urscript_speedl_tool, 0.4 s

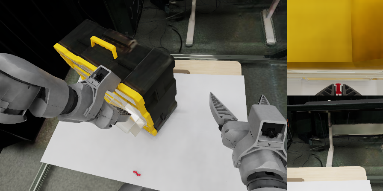R 173 448 229, 15 43 89, 98 2 -17, 119. L -154 475 217, 21 95 25, 77 0 -64, 7. Base. Camera 640, -17 85 51, 98 20 0

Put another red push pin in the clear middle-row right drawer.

speedl(in_tool([0.000, 0.000, 0.000, 0.00, 0.00, 0.00]), a=5) # right
rq_move(2) # right
speedl(in_tool([0.000, 0.000, 0.000, 0.00, 0.00, 0.00]), a=5) # left
rq_move(205) # left
set_base([0.000, 0.000, 0.000])
